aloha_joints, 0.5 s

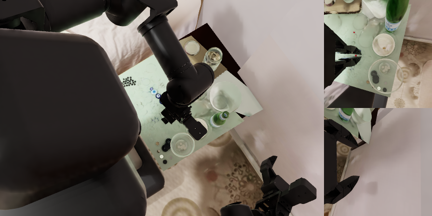R joints 9 -9 -17 -115 10 45 40, 469 -337 159, 78 22 -59, 27 -96 0, 94. L joints -65 13 -105 -93 89 71 29, 252 7 34, -1 0 -100, -98 -19 1, 5. Camera 137 -102 986, 10 17 -98, 85 -52 0
[-1.127, 0.231, -1.825, -1.630, 1.549, 1.238, 0.512, 0.06, 0.163, -0.150, -0.295, -2.010, 0.177, 0.780, 0.706, 1.00]

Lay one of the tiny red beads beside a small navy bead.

[-1.146, 0.162, -1.845, -1.528, 1.477, 1.220, 0.403, 0.00, 0.163, -0.150, -0.295, -2.010, 0.177, 0.780, 0.706, 1.00]
